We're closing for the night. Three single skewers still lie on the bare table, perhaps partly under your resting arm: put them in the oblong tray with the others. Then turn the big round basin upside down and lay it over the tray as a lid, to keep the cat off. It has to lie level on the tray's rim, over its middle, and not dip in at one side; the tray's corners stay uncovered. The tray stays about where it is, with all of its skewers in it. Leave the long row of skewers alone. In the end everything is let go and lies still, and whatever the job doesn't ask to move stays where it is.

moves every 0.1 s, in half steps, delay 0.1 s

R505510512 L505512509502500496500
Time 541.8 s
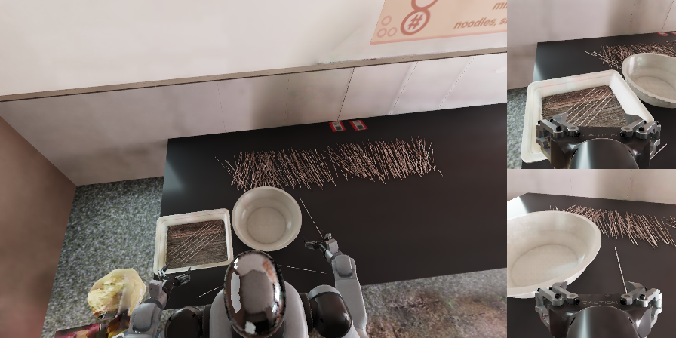C556 R569853382475562574595500532101e586795237 L409817333515559579599498483101e399742191

R508520525 L512522517507502491500
R517544554498498500472 L530556529511508485495
R525562577496498500472 L545586538514514483495
R538576594494498497460 L557608517509526489471
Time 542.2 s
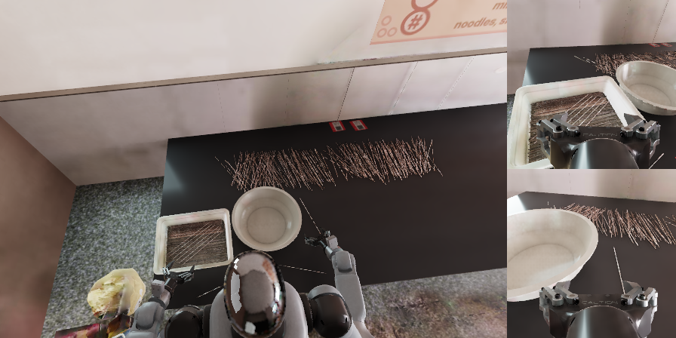C556 R572860392474562574594500533078e587798248 L415826340525549583597491477098e394749196

R537582600494498497460 L565612496507534495473
R539578598492498497463 L561608469500540502460
R536574590490498497478 L558600453497544508471
R528552563492500497491 L549594448497546512465
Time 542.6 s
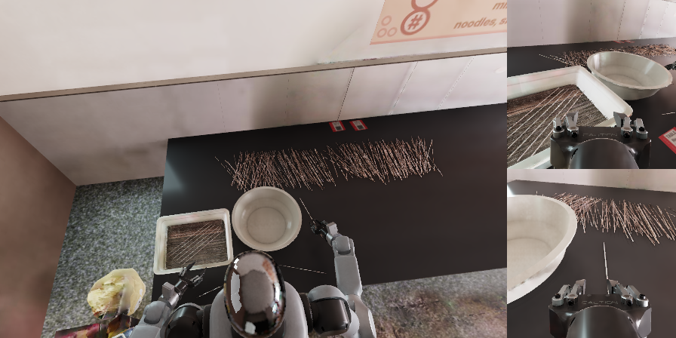C556 R579875412474566570594500535033e589801269 L429846336548547574586492449053e386758208

R519536538 L545594446495548514477
R509520515 L536594453495550516487
R504508504 L530596457494550518500
L522594462492548519500
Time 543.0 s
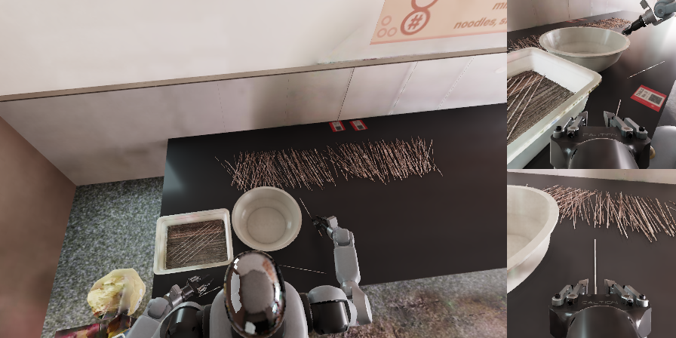C556 R581879417475568569594500535031e589801279 L439864327566555551561499421031e381764220

L521590466490544519500
L512562479493530513500
L507540485495518508500
L503522490498510504500
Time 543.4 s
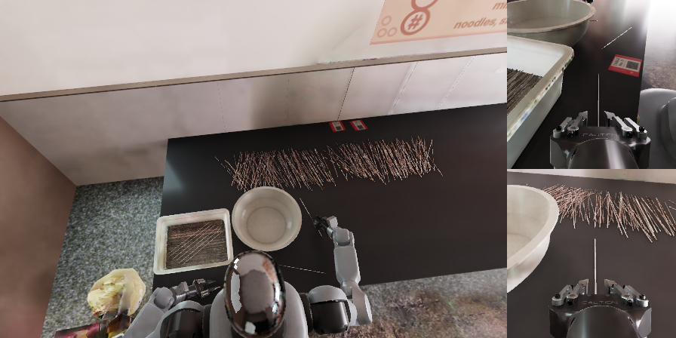C556 R581879417475568569594500535031e589801279 L442878323570564531540501409031e379771230

L502506496
hold
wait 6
R500514500 L502516500500500500495
R500530500 L502532500500500500495
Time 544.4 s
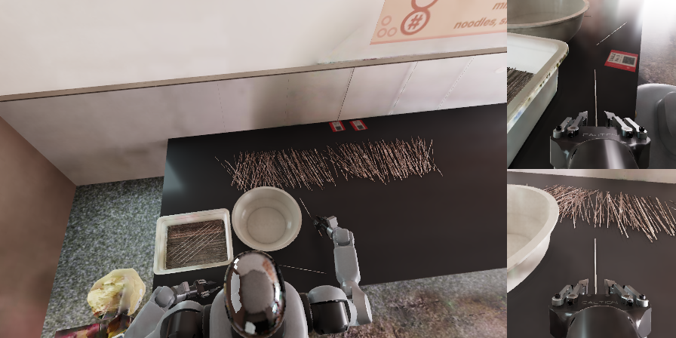C556 R581880417474567569594500535031e588801280 L442879322570565530539501408029e380773231

R498544498498500500490 L502542500500498500491
R500550496498500500490 L498546500500498500493
R502536498500500500491 L498534500498498500493
R502522498 L496520502
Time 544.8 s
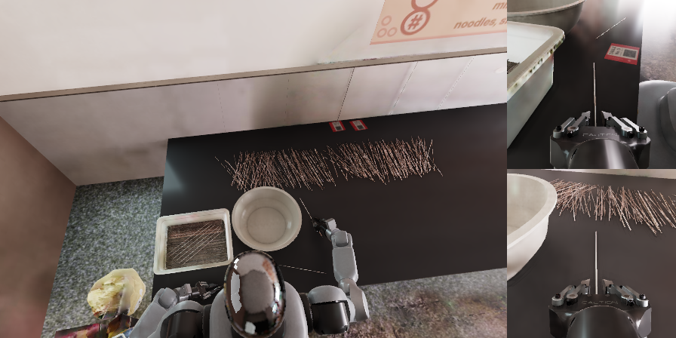C556 R581888416474568569594500535021e587802283 L443887322570564530539500408020e383778232

R502512500 L498510504
R500508500 L498510502
R500508498498502500491 L498508502500500500491
R500508500498502500491 L498508500500500500492
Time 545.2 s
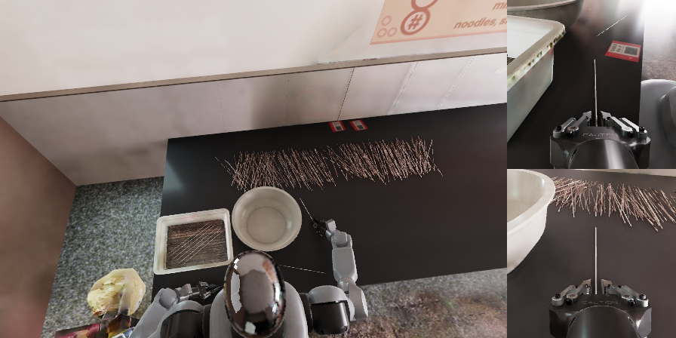C556 R581890417474568569594500535016e586802284 L443888323570564531540501408015e384779233

R500506498500500500484 L498508496500500500485
R502508496500500500489 L499508494498500502489
R500506496 L496508496
R500506496 L496508496
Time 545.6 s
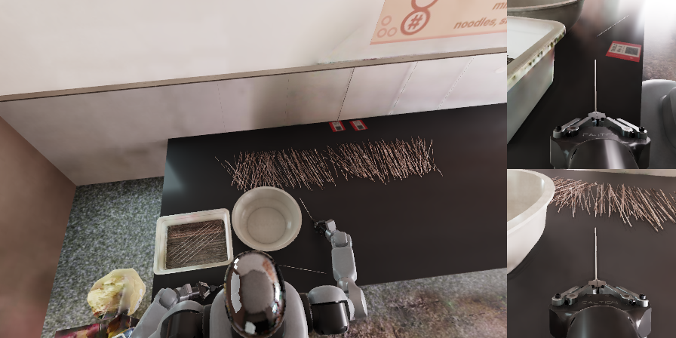C556 R581890417474567569594500535001e586802284 L443888323571564531539501408001e385780233

R500504496 L496508496
R500504496 L496508496
R496488496 L494490501
R491470493 L493472505
R483432492 L490434517
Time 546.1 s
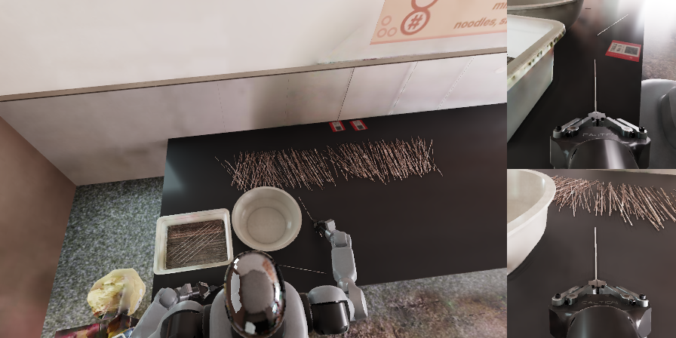C556 R580889415474569568594500535001e587802281 L442887322570565529539499408001e383777233

R478400498 L491402533
R480408502 L493414532
R484430503 L498438522
R494464501 L501470508
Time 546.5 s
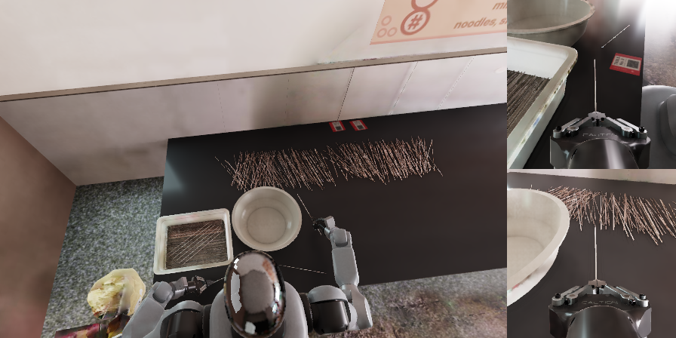C556 R576874414474568568594500535001e588802275 L441872326570565530539500408001e378771232

R499482506 L499486508
R502494504 L502496504
R502494504 L502496504
R502494504 L500496504
R502494502 L500496504
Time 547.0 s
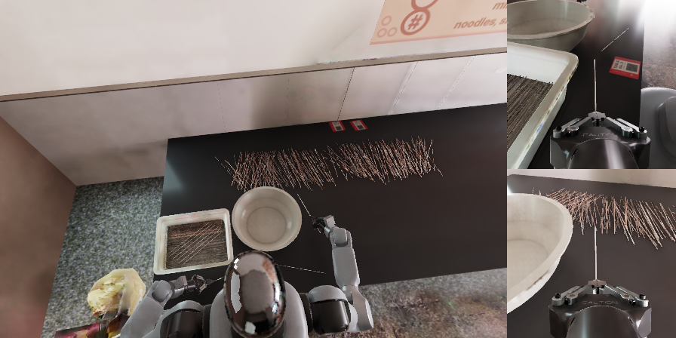C556 R575872414474568569594500535001e589801274 L441871327570565530539500408001e377769232

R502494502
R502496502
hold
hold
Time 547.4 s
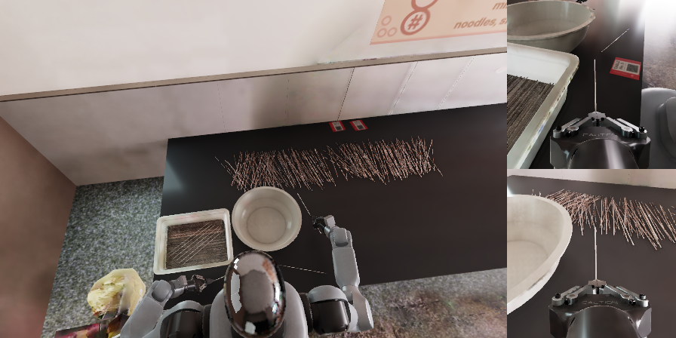C556 R576872414474568569594500535001e589801274 L441871327570565530539500408001e377769232

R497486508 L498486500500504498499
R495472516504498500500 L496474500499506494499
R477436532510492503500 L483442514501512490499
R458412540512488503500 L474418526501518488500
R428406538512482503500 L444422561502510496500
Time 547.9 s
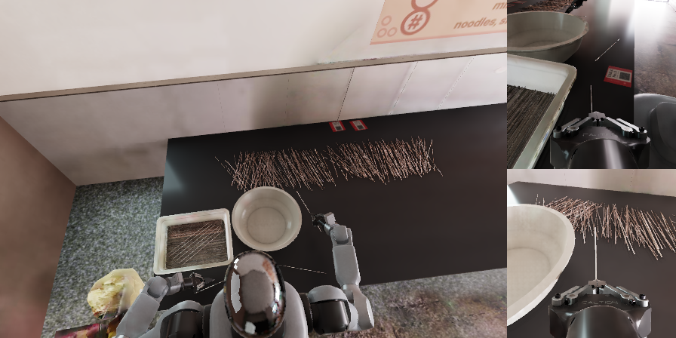C556 R572861419471564571592499539001e590801276 L439859329577559523531496405000e374767236

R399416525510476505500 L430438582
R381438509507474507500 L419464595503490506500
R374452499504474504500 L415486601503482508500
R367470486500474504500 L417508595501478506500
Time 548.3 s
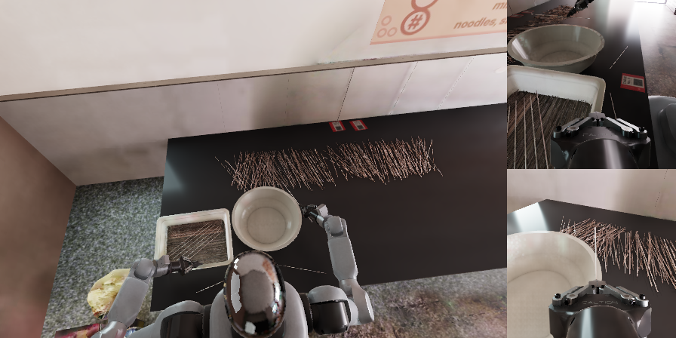C556 R550848422457560567584500554001e590801281 L423849348574561527535500406000e372767245

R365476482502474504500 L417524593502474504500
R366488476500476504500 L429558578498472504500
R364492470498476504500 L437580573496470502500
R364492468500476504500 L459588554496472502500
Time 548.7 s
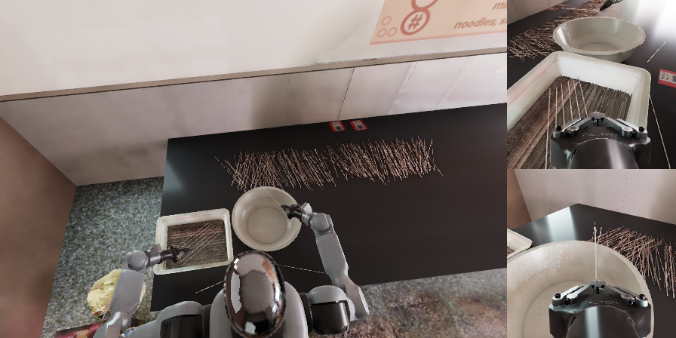C556 R523845417444559559574503568001e586802284 L409858366566562542552501415000e376775252

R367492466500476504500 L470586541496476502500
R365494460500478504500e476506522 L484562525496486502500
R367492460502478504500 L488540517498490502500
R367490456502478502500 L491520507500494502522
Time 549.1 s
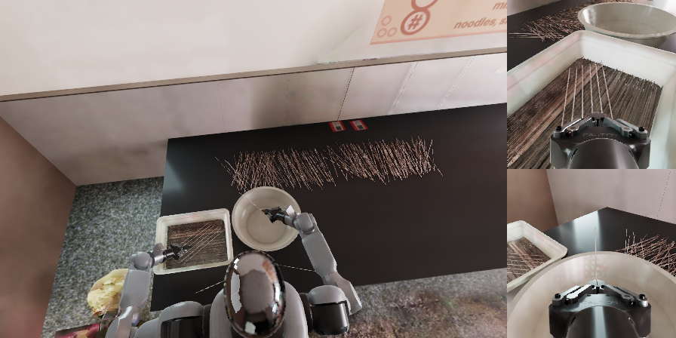C556 R496844409434557549562505578001e580804288 L404870373560564548563501422000e381783257

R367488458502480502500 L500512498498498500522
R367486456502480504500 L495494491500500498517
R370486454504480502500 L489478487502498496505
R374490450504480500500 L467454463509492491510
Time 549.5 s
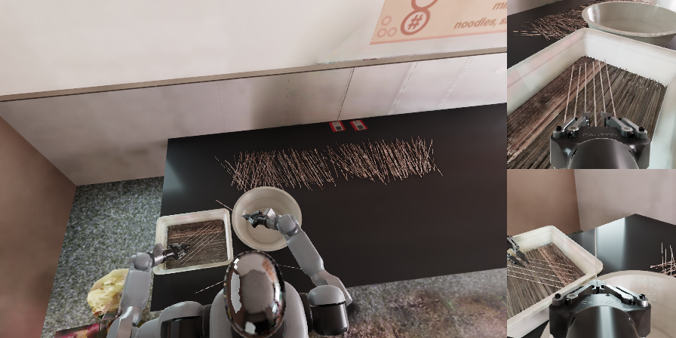C556 R469841400427555540550504586001e571806292 L403869371560563549564500423021e380781253

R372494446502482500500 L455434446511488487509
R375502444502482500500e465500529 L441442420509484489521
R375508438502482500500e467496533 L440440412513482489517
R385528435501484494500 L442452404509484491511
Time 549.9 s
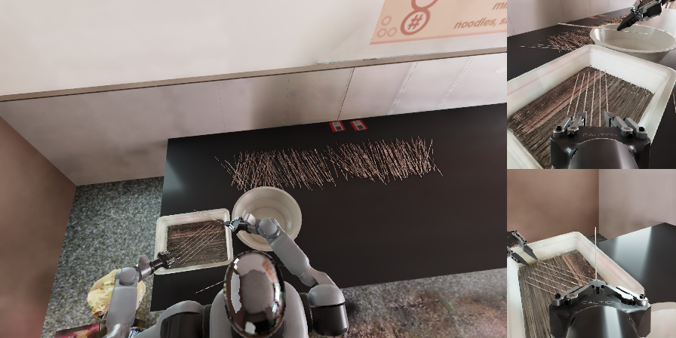C556 R444841389422554532539502592001e562807296 L392856356559552561572499431042e377772238

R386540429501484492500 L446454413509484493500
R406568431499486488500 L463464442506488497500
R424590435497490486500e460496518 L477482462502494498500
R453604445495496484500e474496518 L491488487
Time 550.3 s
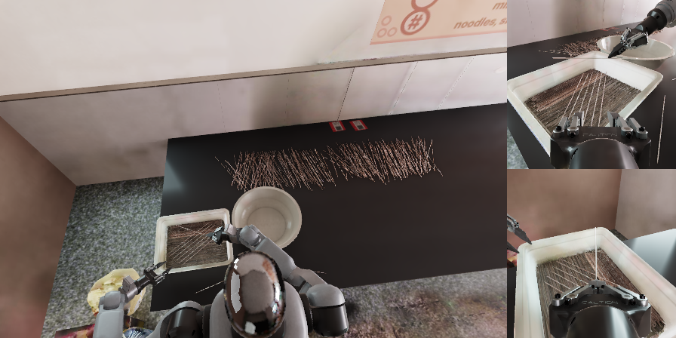C556 R424853375424560525531500595001e553807299 L383849342556548568578499437044e377764225

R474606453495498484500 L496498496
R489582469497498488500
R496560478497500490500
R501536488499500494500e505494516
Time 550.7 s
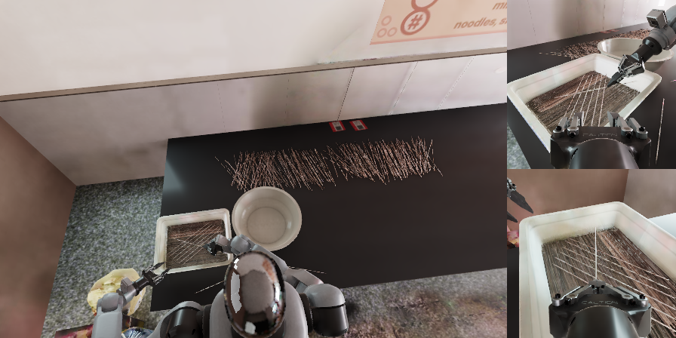C556 R421869369429567523531499595001e549806301 L383849342556548568578499437044e378763224

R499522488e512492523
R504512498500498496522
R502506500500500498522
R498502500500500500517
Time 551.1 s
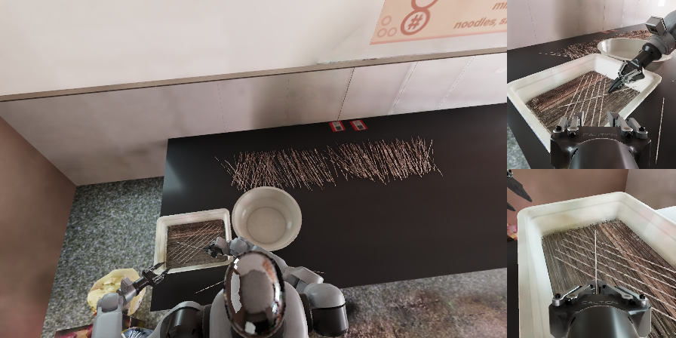C556 R421872368430568523531500595017e550806303 L383849342556547568578499437044e378763224

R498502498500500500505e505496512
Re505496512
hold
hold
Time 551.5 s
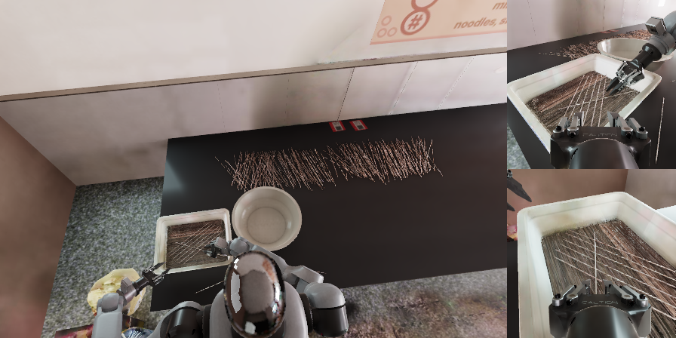C556 R421873368430568523531499595022e550805304 L383849342556547568578499437044e378763224

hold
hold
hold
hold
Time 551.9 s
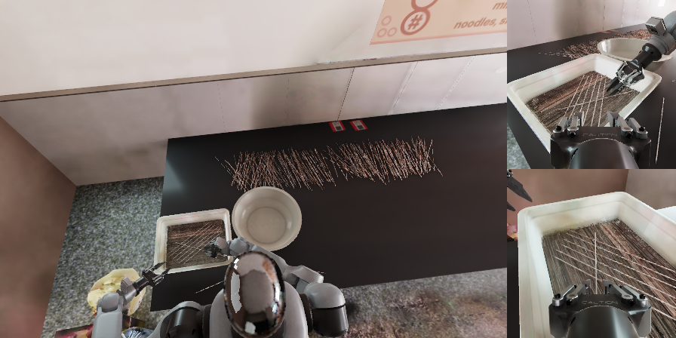C556 R420872367430568523531500595022e551805304 L383849342556547568578499437044e378763224

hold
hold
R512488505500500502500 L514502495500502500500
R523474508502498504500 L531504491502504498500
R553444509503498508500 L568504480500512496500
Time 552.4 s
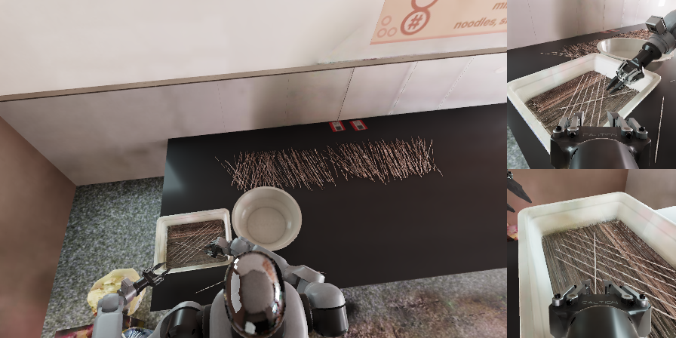C556 R423871368430567523530500595022e556804304 L385849341556547568577499437044e378763223

R578420505503498510500e602484501 L597506469499518494500
R604420487501498510500e626478487 L616508458498524496493
R611424470501496508500 L623512451496528498493
R619444453499496508500 L617528452494528503488
